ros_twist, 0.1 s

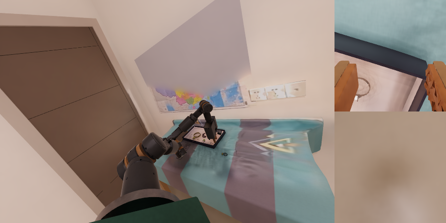R 515 -419 -253, 54 1 -84, -2 -100 -2, 72. L 503 665 65, 1 0 -100, -72 -70 -1, 29. Base. Head 77 37. Camera 200 39 609, 11 94 -31, 90 -23 -38

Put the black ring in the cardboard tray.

right_twist: {linear: {x: 0.000, y: 0.000, z: 0.000}, angular: {x: 0.00, y: 0.00, z: 0.00}}
right_gripper: {position: 0.072}
left_twist: {linear: {x: 0.000, y: -0.127, z: -0.001}, angular: {x: -0.03, y: 0.00, z: -1.07}}
left_gripper: {position: 0.029}
cmd_vel: {linear: {x: 0.000, y: 0.000}, angular: {z: 0.00}}
head: {pan: 0.00, tilt: 0.00}
